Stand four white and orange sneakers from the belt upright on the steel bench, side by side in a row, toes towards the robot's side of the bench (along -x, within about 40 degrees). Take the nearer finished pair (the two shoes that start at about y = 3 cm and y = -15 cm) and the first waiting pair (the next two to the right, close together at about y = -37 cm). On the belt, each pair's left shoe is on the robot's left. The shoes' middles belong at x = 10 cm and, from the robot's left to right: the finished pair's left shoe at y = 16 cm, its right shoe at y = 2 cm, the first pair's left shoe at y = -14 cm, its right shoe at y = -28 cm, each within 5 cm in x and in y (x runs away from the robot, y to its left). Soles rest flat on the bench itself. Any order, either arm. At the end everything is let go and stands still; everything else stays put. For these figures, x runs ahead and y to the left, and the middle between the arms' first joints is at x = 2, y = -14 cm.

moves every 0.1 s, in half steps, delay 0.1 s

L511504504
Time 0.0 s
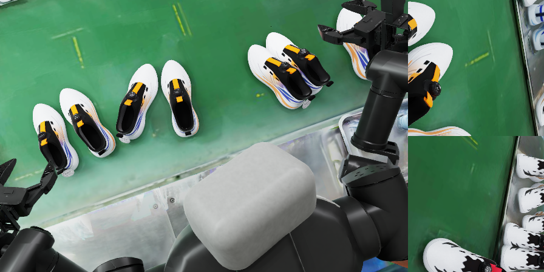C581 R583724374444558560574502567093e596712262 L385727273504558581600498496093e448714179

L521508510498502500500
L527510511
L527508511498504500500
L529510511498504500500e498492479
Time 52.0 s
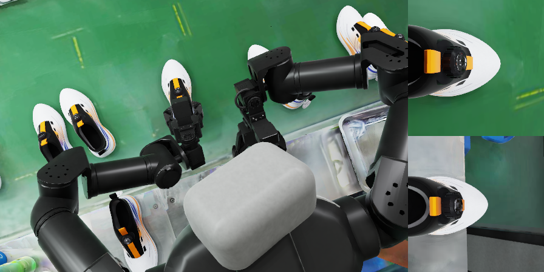C581 R541750265524569432405501468093e599669307 L479770320483571569597499525063e420684245

R496478524e494474511 L502486500500502500460
R493476527e494472513 L502480500e493498495
R494478525 L499470504e491496494
R494478523 L499466504
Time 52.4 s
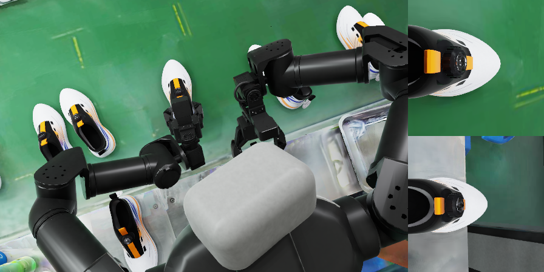C581 R540746268524569432405501468093e598666309 L479768319484571568597500524063e419684245

R494478523 L501466504
R494478523 L501464506
R494478523 L501462506
R494478523e492470511 L501462506
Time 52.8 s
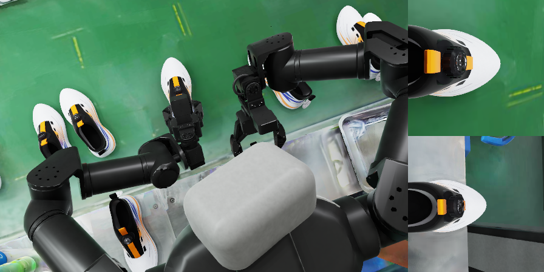C581 R540742271524569432405501468093e597663310 L479762319484571568597499524063e417682245

R492480521e490468512 L501462506
R496482522 L501462506
R497482520 L499464506
R497480520 L499462506
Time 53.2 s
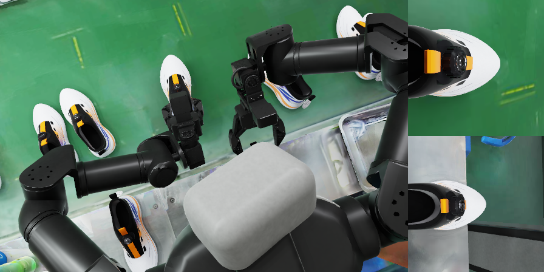C581 R538738274524569432405501468093e596659311 L479756319484571568597499524063e416679245

R495480519 L499462506
R493484517e490474508 L501470506
R493482519e488470510 L501470506
R496478524502500502500 L501468504
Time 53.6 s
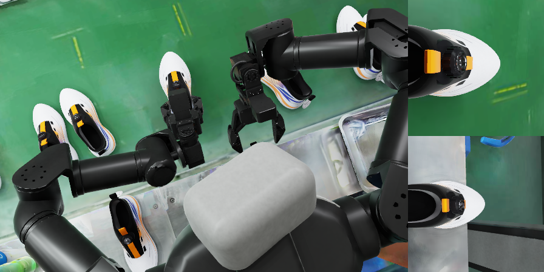C581 R537735276524569432405501468093e595657312 L479751319484571568597499524063e414676246

R496476524 L501464506
R499484518 L499474506
R498492512e491480505 L499486506
R499496508e491484505 L499492504
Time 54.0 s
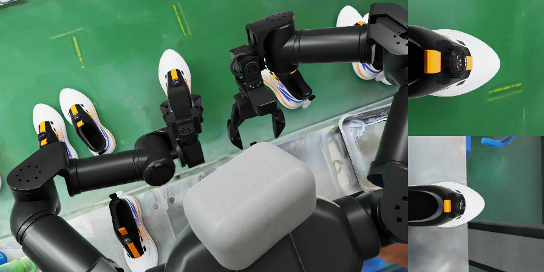C581 R537732279523569431405499468093e594654313 L479747319484571568597499524063e413674246

R501498508 L499492504
R501498506 L499492504
R501498504 L501492504
R501498504 L501494504
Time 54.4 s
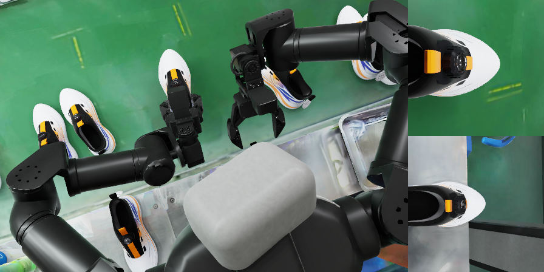C581 R536732279523569432405500468093e593652313 L479746320484571568597499524063e413674246

R501498504 L500496502
R499498504 L502496502
R499498504 L502496502
R499498504 L502496502
R499498504 L502496502
R501498504 L502496502
R499498504 L502496502
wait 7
R504500501500504500500 L499500496500506500490
R508500503500510500500 L500500490500512500490
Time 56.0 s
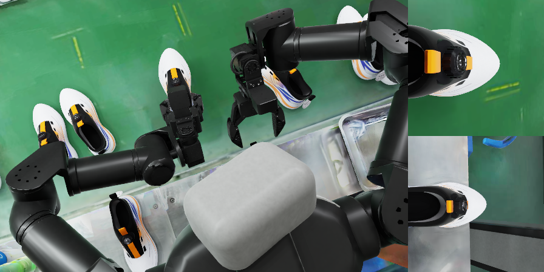C581 R537731280523570432405500468093e594652313 L479746320485571569597499523063e413673245

R511500506500518500500 L495502483500520502490
R515502507500524498500 L496502479500526502490
R517504509500528498500 L492500474498532502490
R517504509500532500500 L493500472498536500490
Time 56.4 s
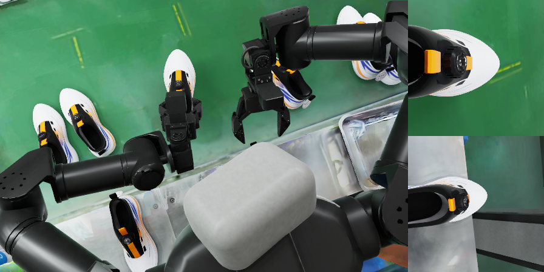C581 R538731281513570430402500482093e601651311 L480745317497570571600499506063e408669241

R516504511500532500500 L489500472500534500490
R518506511500530500500 L489502470500534502490
R511504506500520500500 L492502478500520502490
R511504506500518498500 L489500482500518502490e482490464
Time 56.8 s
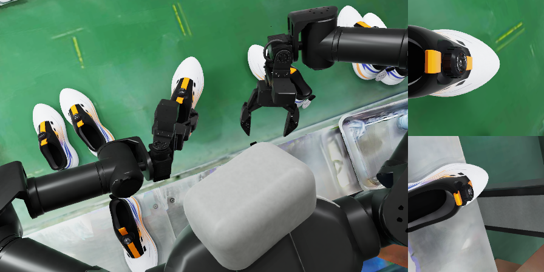C581 R541732284499570429400500502093e610650307 L480745312514570570598499481063e401662234

R513504508500524500500 L497500471498528500490e477486455
R515504509500520500500 L492500478500520500490
R515504509500520500500 L493498481500520500490
R512504510500524500500 L497502471498528500490
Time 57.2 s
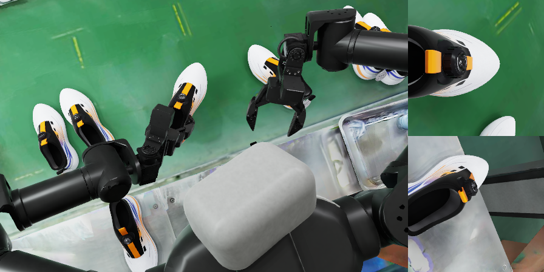C581 R543733286488570430401500517093e618649302 L479744307526570566593500464063e397659226

R515506509498522498500 L492500476500522500490
R513504506498520500500 L492500476500520500490
R512504510500524500500 L495500471498526500490
R512504510500522500500 L492502474498522500490
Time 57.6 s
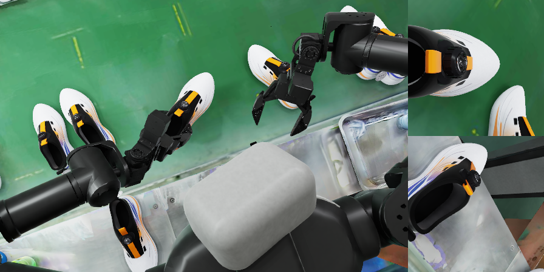C581 R546733289477570433406500533093e624649297 L480744302538570560584500446063e394655220

R513504508500520500500 L492500476500520500490
R514504511500524500500 L495502469500526500490
R513504508500522500500 L495502473498522500490
R513504508500520500500 L494500475498522500490
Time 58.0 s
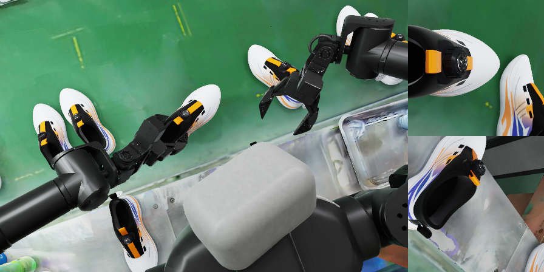C581 R548734291466570437412500547093e631649291 L479744297549570552573500432063e393653215

R514506511500522500500 L495500473500526500490e495502471
R514506511498522500500 L492502474500522500490e497504471
R513504508498522500500 L494500475498520500490
R512504510500524500500 L495500471498524500490
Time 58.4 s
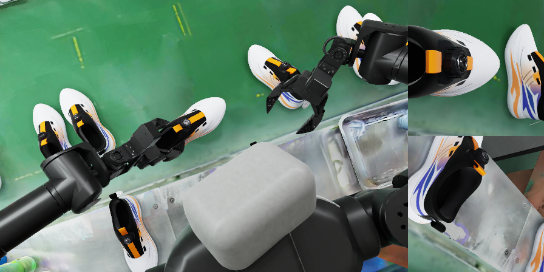C581 R551735294457570443420500560093e635648285 L479743291557570542559501419063e392652210

R514504511500522500500 L494500475500522500490
R514504511500522500500 L494502475498522500490
R512506510500524500500 L497500471498524498490
R513506508498520500500 L494500475500522498490
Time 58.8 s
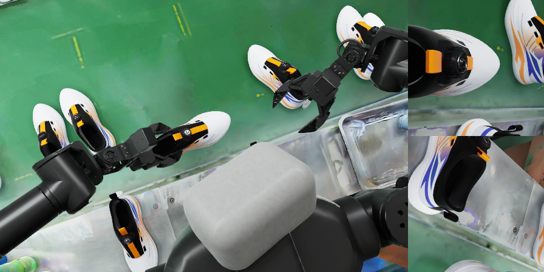C581 R553735297449570450429500571093e639648279 L479743286563570532545501411063e392651208

R513504508498520500500 L493502470498522500490
R514506513500524500500 L495500469498524500490
R514506511500522500500 L497500473500522498490
R515506509498522500500 L497502473498524498490
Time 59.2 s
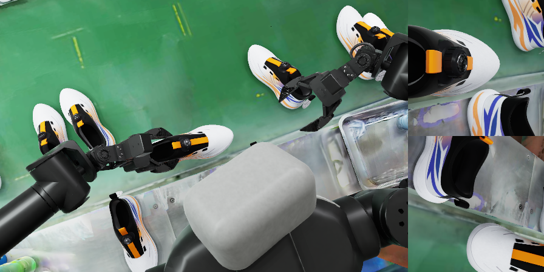C581 R556736300442571460443499582093e643648271 L478742280569570519525501403063e392651207

R515506509498524500500 L495502469498526500490
R513506508500522500500 L497502473500524500490e500508500
R513506508500520500500 L497500471498522500490e502510500
R515506509498522500500 L499500471498524498490
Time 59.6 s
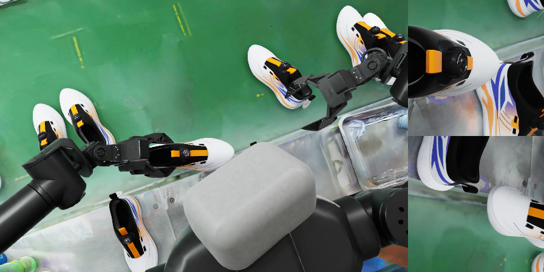C581 R559737303436571470457499590093e646648265 L477742274571570505507501400063e392651208

R515506509498522500500 L499500473498524498490
R513506508500522500500e508486477 L497502471498524500490
R514506511500524500500e506484477 L497502469498526500490
R517506507498520500500 L499502471498524500490
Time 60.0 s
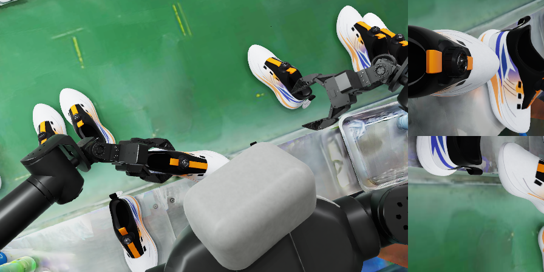C581 R561738306432570481472499596093e647647259 L477742268571570492488501401063e392652210

R515506509498522500500 L499502471498524500490
R514506511500524500500 L498502467498526498490
R515506507498520500500 L497502471498524498490
R515506507498522500500 L497504471498524500490
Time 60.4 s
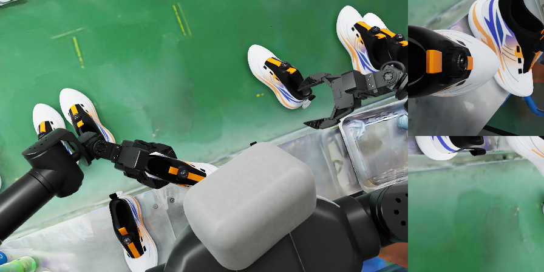C581 R564739309430570491486499599093e648646254 L477742263569570481471502404063e392652213

R514506511500524500500 L498504467498526500490
R513508506498520500500 L499504469498524500490e504516513
R513508508498520500500 L498506467496524499490e506518513
R514506511500524500500 L501504470498526498490
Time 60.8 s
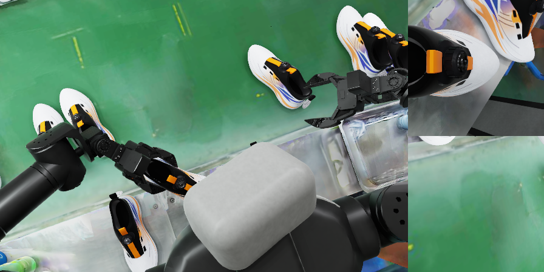C581 R567740312429570502503500600093e649645249 L476742257563570467452501412063e393654217

R513506506498522500500 L501504474498524498490
R513506504498522500500 L499504471498524498490
R515506509500524500500 L497506469498528500490
R513508506498520500500 L499506471496524499490
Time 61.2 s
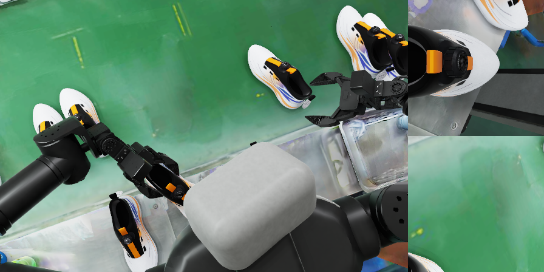C581 R570741315430570514520499598093e650644245 L475743252556570456436502423063e395655222

R511508506498520500500 L499508471496524499490
R513506508500524500500 L496512467498528500490
R511506504498520500500 L499510471498524500490
R511506506498520500500e499490492 L499510471496524499490
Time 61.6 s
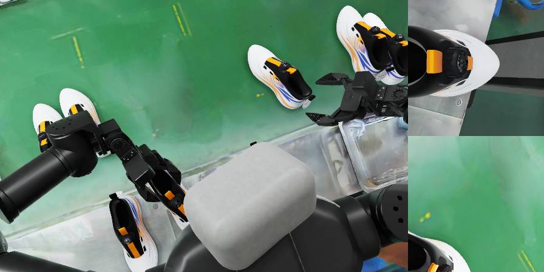C581 R573742317434571525535500594093e650644241 L474744247546570446423502437063e397657227

R512506510500524500500 L497514469496528499490e514524523
R513508504500520500500 L499514471496524499490e513524517
R511508504498520500500 L502514476498520498490
R511508506498522500500 L500516478498520500490
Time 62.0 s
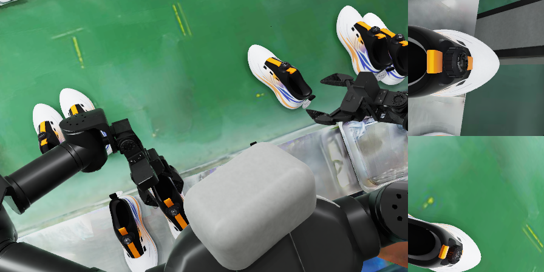C581 R575743320438570535549500587093e650643239 L474747242535570438413501451063e399660232

R507506505500520500500 L500516478498518500490
R508508501500518500500 L500516478498512500490
R506506501498516500500 L499518480496508499490
R506506501498514500500 L499518482496506499490
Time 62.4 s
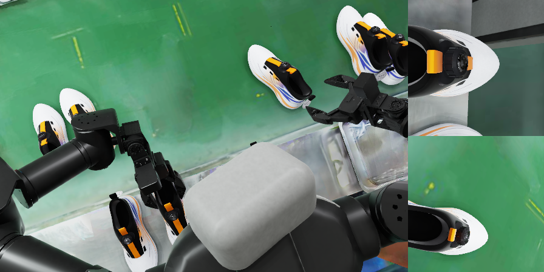C581 R577744322444571543561500579093e650643237 L474750239528570435408502462063e401662235

R504504503500512500500 L499516484496506499490
R504504499500510500500 L499512484
R504504499498510500500 L500512486
R504506499498510500500 L500512486
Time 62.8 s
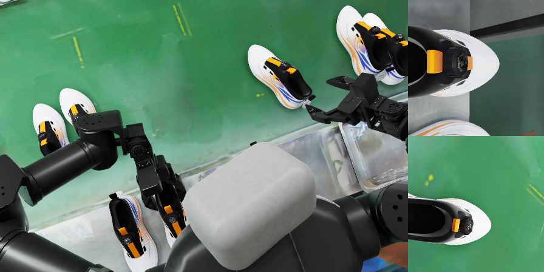C581 R578745323447571547567499575093e650643236 L473752238526570434406501465063e403664236

R502504500500506500500 L500512488
R502504498500506500500 L500512488
R502502500500506500500 L500510488
R500504498500506502500 L500510488
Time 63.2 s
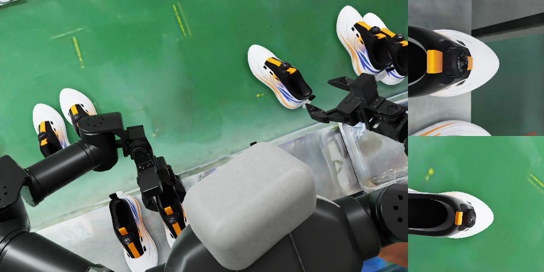C581 R579745324450571550571499571093e650644236 L473754237526570434406501465063e403665236

R502504498500508500500 L500510488
R502504498498506500500 L500508488
R500504498498504500500 L500508488
R502504500500504500500 L500510488
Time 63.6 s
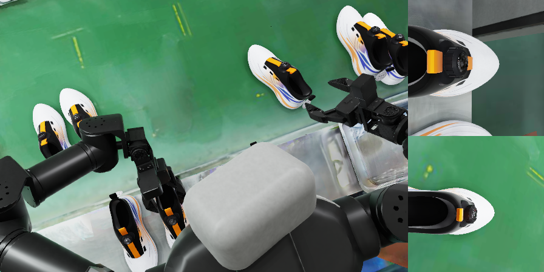C581 R579746324453571552574500567093e649644235 L473756236526570434406501465063e403666236

R500506498500504500500 L500510488
R502506498500504500500 L500510488
R502506500500504500500 L500510490
R502506500500504500500 L502508490
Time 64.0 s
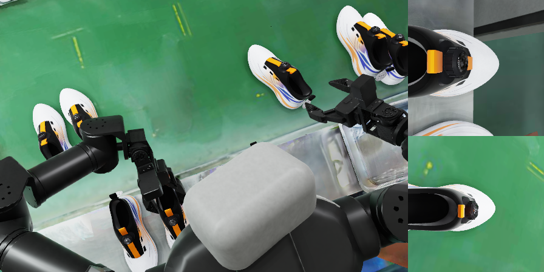C581 R580746324454571554576500566093e649645235 L473758235526570434406501465063e403667236

R500504498 L502504490
L502502490e499512492
L499502492e499510492
L499502492
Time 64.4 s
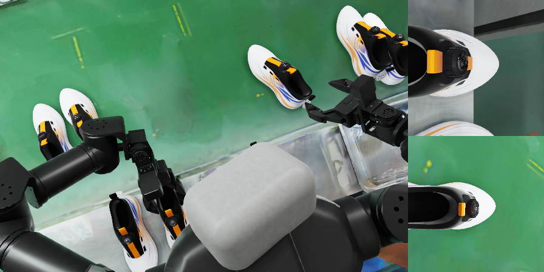C581 R580747324455571554577500564093e649645236 L473759235526570433406501465063e404668236

L499502494
L499502494
L499502494
L499502492
L499502492
L501500494
L501500494
L501500494
L501500494
R495508507 L501500494498502500530
R489516514498500502500 L499500496498502500530
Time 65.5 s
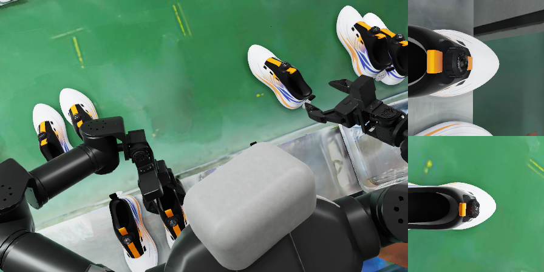C581 R580747324455571554577500564093e650645236 L473759234526570433406501465064e404668235

R488520520 L498500498500500500527
R495514515 L498502498500500502513
R494514511 L498500498
R491518515500500502500
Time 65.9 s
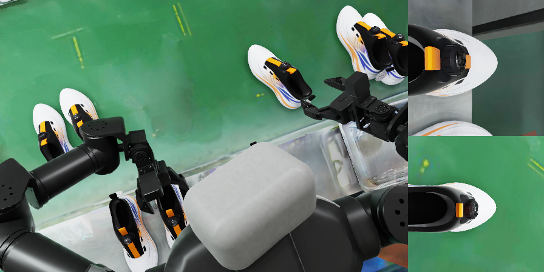C581 R577751327454571554577501564093e650647242 L473759234526569433406501465092e404668235

R487520518
R491522519
R489520518498500502500 L498500502
R491518515
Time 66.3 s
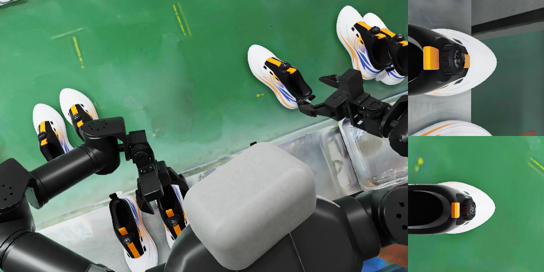C581 R575754330453571553577503564093e649649249 L473759234526569432406501465093e404668236

R491518517 L497496504
R489520516 L497492508
R487520516 L497492508
R487522516 L497492508
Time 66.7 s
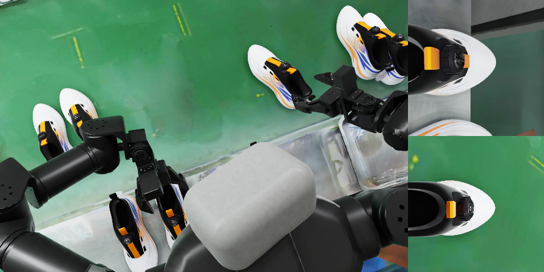C581 R572758333453571553577503564093e648650257 L473758234525569432406501465093e404668236

R489522516 L496490510
R494516511 L497492508
R494514511 L494486511
R491516515 L491480515
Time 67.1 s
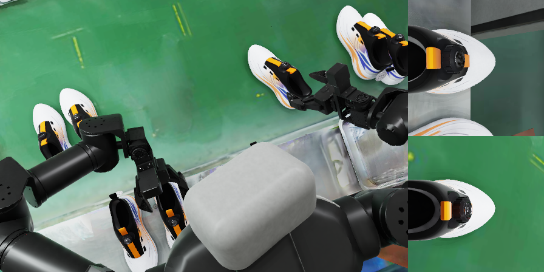C581 R570762336453571553577503564093e645651265 L472756235525569432406500466093e403667236

R489518516 L490476521
R489520514 L493476519502498498500
R494518509 L491476519
R497516506 L487476516
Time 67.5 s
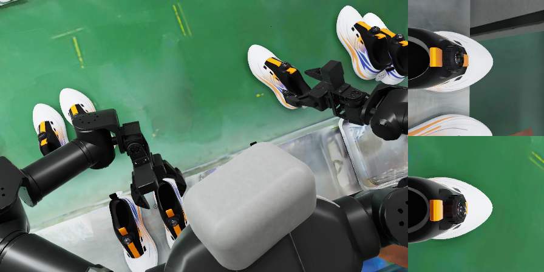C581 R567764339453570553577503564093e643651271 L471752238526569432406501465093e403665236

R497514506 L489474516
R495512507 L489474516502498500500
R497510508 L489476516
R499508504 L492486513
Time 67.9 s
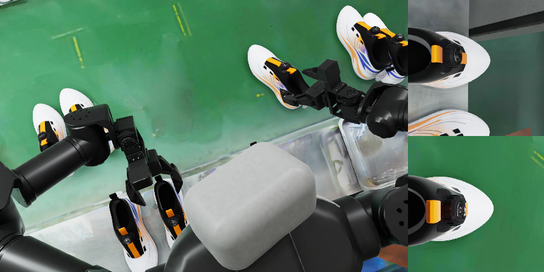C581 R566767340453571553577503564093e640652276 L469746241527569433407501464093e401662235

R502506502500500498460 L492484511500498500500
R499506504500500498460 L488478510
R499506506500500500460 L483476513502496500500
R497504504500500500460 L485474514
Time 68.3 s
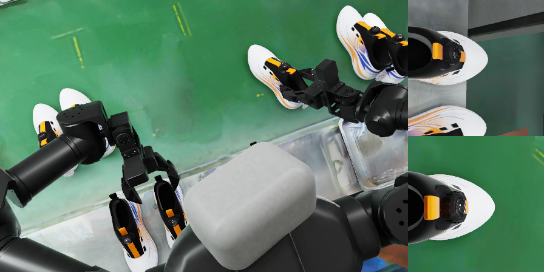C581 R566768341453571553577503564066e639652278 L467743242527569433407501463093e400660234

R497506504500498500460 L486474512
R498506502500498500460 L492484509
R498504500500498500460 L490486508502496500500
R498504500 L486480508
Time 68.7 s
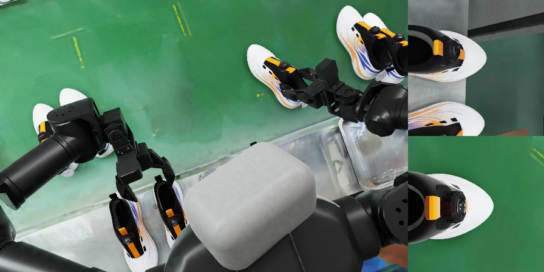C581 R565768342453570553577503564063e639652279 L464739244528569433408501462093e399658232

R498504500 L482476509500496500500
R498504500 L484474507
R498504500 L482476509502496500500e493474493
R498504500 L488484508e496474499
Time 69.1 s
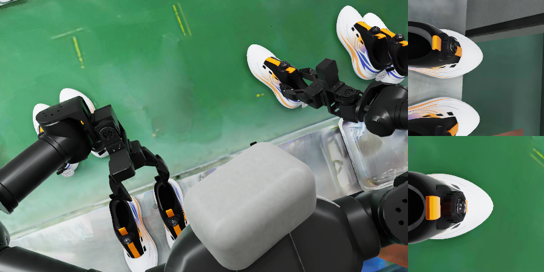C581 R565768342453570554577503564063e639652279 L461734245530569434409501459093e397655230

R498500500 L485484504
R500494500 L484480501500496500500
R500492498 L481478503
R498488500 L482478501500496502500
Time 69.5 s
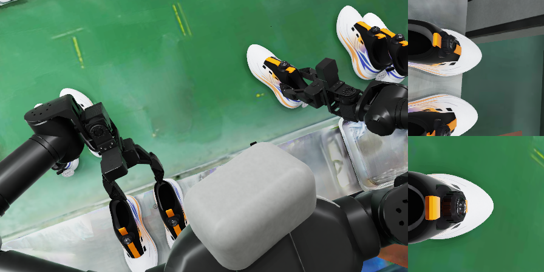C581 R566768342453571553577503564062e639652278 L458730246531569435410501457093e396651228

R498486502 L482476501500496502500
R495484505 L486484502
R495478507502500500490 L486486502502496500500e497476493
R495470507 L484480499500496500500e495472491
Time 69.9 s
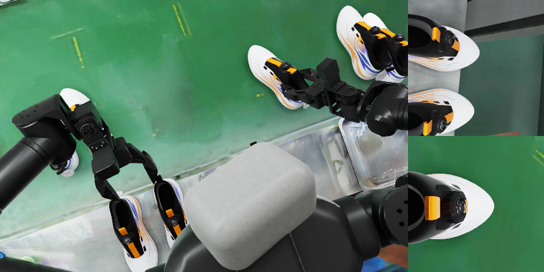C581 R566767341453571552577503564062e640652276 L456726246532569435410500455093e395650225

R494464509 L478478500500494500500
R494464509504500501490 L478480498
R492464509 L480478499500496500500
R494468509 L484482499502496500500
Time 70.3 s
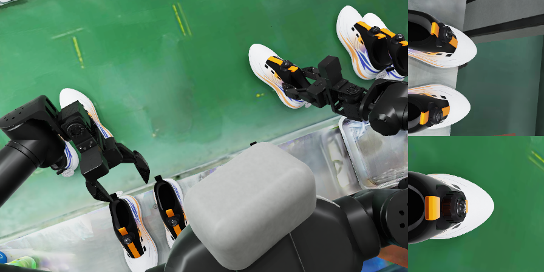C581 R566762340454572552577502564062e643651271 L451722245535569436412500452093e394645222

R494466509 L484484499502494500500e496476487
R495464507 L482482497e498474489
R494460509504500501490 L478480498500496502500
R494460509 L478482498500494502500
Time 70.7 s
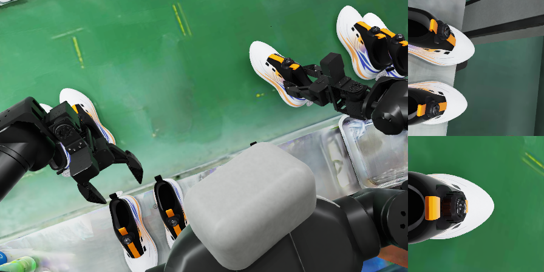C581 R566756340455572553577502564062e645651265 L448718245536569438413500450093e393642219

R494460509 L478482496500494502500
R496460510 L480480497500494500500
R496468510e504490490 L486486498e499478492
R497474508e503490496 L484486497500496500500e499476492
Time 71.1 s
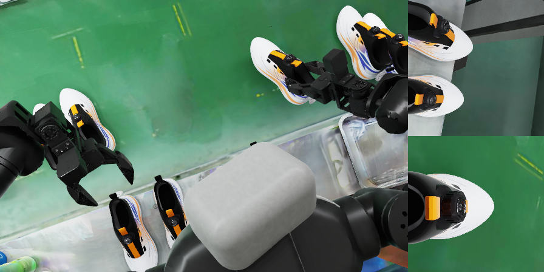C581 R566750341455572553577501564062e647650261 L444714244539569439415500447093e392641214

R498480502 L478484496500496502500
R498478502 L477482494502494502500
R497476506502500500490 L479482494502492500500
R495474507 L481482495500494500500e499484482
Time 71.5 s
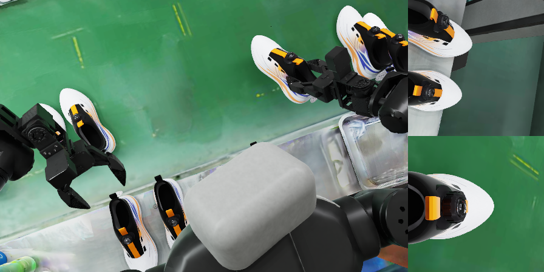C581 R566747341455572553577501564062e647649259 L441711243540569440417499444093e392638211

R497480508 L488490498e501482496
R499488508 L494496501
R499494506
R497494504
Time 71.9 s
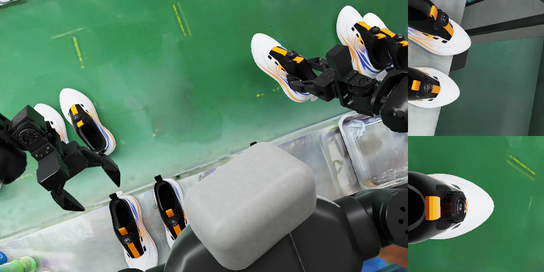C581 R566745341455572553577501564062e647649258 L439709242541569440418499443093e392636209

R497494504
R497494504
R499494506
R499494506
R499496504
R499496504
R499496504
R499496504
R499496504
R494492499502492500490
R487488492502486500490
R482486485502480500490
R476482477500472500490
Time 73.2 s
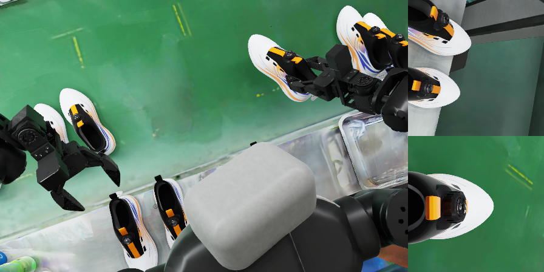C581 R564743340452571552574500568062e648649257 L439709242541569441418499443093e392636209

R472480473500466500490
R470476474502464500490
R469476470502464500490
R465474466500462500490
